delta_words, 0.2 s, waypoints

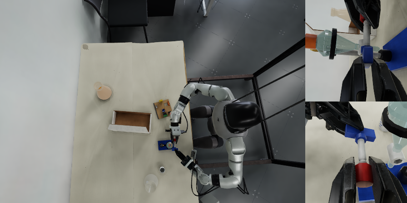R 135 1063 15, 0 35 -93, -100 -1 -1, 15. L 143 1058 -38, -69 18 70, 24 97 -1, 8. Camera 1143, 0 97 25, 100 0 0

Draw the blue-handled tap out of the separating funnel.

R right 0 close 6 L away 9 tipaway 0 close 7
